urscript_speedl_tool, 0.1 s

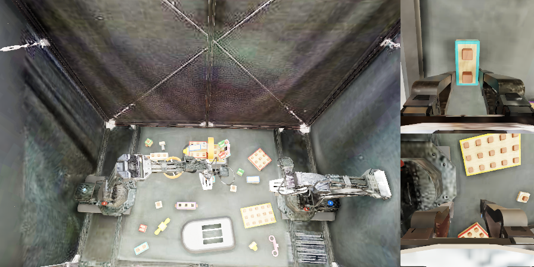R 360 1030 210, 0 100 0, -100 0 2, 40. L 27 1190 310, 7 100 0, 9 -1 -100, 31. Camera 1228, 0 90 44, 100 0 0

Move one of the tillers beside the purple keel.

speedl(in_tool([0.000, 0.000, 0.000, 0.00, 0.00, 0.00]), a=5) # right
rq_move(60) # right
speedl(in_tool([-0.127, 0.042, -0.025, -0.01, 0.02, 0.07]), a=5) # left
rq_move(255) # left
